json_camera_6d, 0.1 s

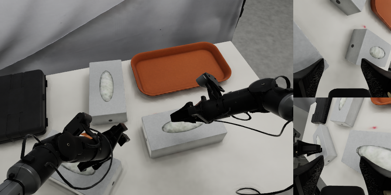R 99 56 670, -80 27 53, 57 9 82, 67. L -87 138 663, 38 16 91, 70 -69 -17, 71. Camera 733, 0 -59 -81
{"right": {"position": [0.099, 0.056, 0.670], "rotation": [-0.174, -0.959, 0.223, 0.572, 0.086, 0.816], "gripper": 0.067}, "left": {"position": [-0.087, 0.138, 0.663], "rotation": [-0.602, -0.702, 0.380, 0.700, -0.693, -0.172], "gripper": 0.071}}

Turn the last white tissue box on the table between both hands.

{"right": {"position": [0.056, 0.052, 0.661], "rotation": [-0.220, -0.953, 0.209, 0.552, 0.055, 0.832], "gripper": 0.067}, "left": {"position": [-0.109, 0.140, 0.653], "rotation": [-0.654, -0.674, 0.343, 0.670, -0.727, -0.151], "gripper": 0.072}}
